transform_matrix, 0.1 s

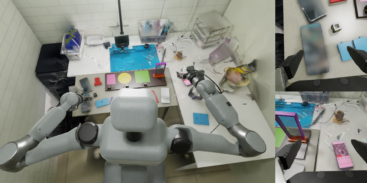R 549 -335 199, 81 20 -56, 26 -97 3, 100. L 332 379 79, 44 1 -90, 15 -99 6, 88. Camera -187 -14 1140, 50 1 -87, 4 -100 1
right matrix: 0.534 0.257 0.805 0.549 0.166 -0.966 0.198 -0.335 0.829 0.028 -0.559 0.199; gripper: 0.100
left matrix: 0.885 0.152 0.440 0.332 0.163 -0.987 0.013 0.379 0.436 0.060 -0.898 0.079; gripper: 0.088

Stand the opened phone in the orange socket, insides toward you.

left matrix: 0.930 0.227 0.290 0.318 0.222 -0.974 0.053 0.396 0.295 0.016 -0.956 0.060
